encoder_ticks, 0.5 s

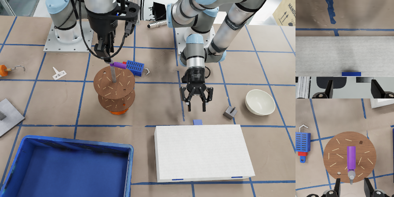R joints 110 -87 85 -88 -90 -60, 444 -76 344, 0 0 -100, 98 -18 0, 40. L joints -83 -130 -147 76 83 182, 522 266 105, 92 -1 -38, 1 100 0, 60. Camera 878 10 813, -50 6 -86, 2 100 6
3301,1054,3012,1043,1020,1365,40,1104,570,371,2916,2998,4113,60

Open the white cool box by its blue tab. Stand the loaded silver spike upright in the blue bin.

3301,1054,3012,1043,1020,1365,40,1095,524,385,2980,3020,4104,60
